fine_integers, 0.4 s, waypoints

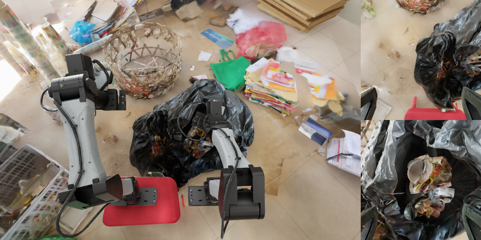R 310 -162 343, 57 1 -82, -30 -93 -23, 98. L 275 219 559, 48 2 -88, 2 -100 -1, 98. Camera -110 -32 1089, 51 0 -86, -1 -100 0
31039,-16158,34254,-28278,5404,-8898,9820,27523,21874,55861,-30334,-300,-7681,9820

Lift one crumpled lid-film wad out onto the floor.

38241,-14713,18924,-27767,7100,-8958,9820,27523,21873,55863,-30334,-300,-7682,9820
